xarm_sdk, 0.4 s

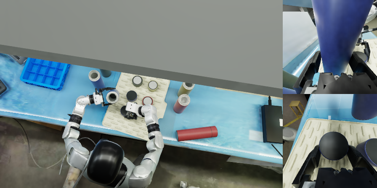R 310 44 24, -12 76 -64, 99 14 -2, 61. L 353 116 137, 50 -86 -7, -81 -43 -39, 62. Camera 53 -124 1328, 28 9 -96, 30 -95 0
right.set_servo_cartesian([310.0, 44.4, 23.9, -177.8, -49.8, 96.2])
right.set_gripper_position(611)
left.set_servo_cartesian([353.0, 116.5, 137.3, -100.3, -66.7, -140.6])
left.set_gripper_position(622)

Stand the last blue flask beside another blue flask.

right.set_servo_cartesian([308.9, 45.7, 22.2, -178.7, -48.9, 97.7])
right.set_gripper_position(760)
left.set_servo_cartesian([318.6, 182.4, 130.8, -98.4, -79.0, -134.7])
left.set_gripper_position(208)
